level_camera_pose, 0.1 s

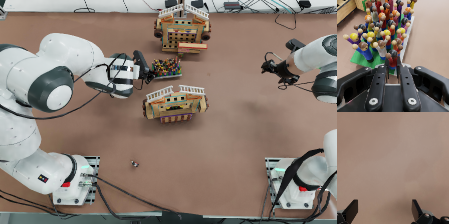R 473 842 463, -4 97 25, 85 17 -50, 88. L -82 989 560, 67 69 28, 41 -3 -91, 14. Camera 1044, -1 95 33, 100 1 0
R618711366496597525585517450088 L480747390567569528541497409014

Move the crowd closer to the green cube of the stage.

L482749391566569530541500409000
